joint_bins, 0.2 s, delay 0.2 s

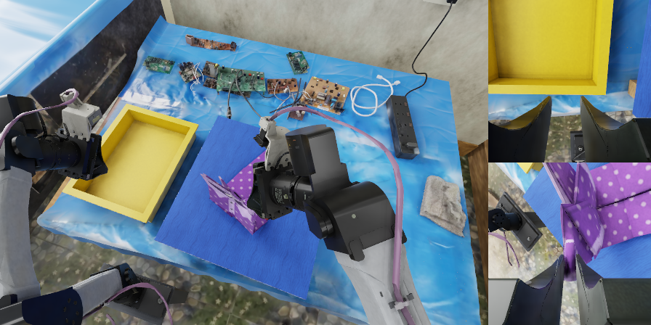R joints 36 90 106 -67 -23 9, 242 -1 320, 23 66 -71, 64 -65 -40, 12. L joints 35 74 84 -72 20 32, 240 388 261, 56 -3 -83, -3 -100 1, 29. Camera 67 -34 814, 45 14 -88, 29 -96 0

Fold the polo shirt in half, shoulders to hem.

108 146 144 112 107 115 0 128 128 128 128 128 128 87
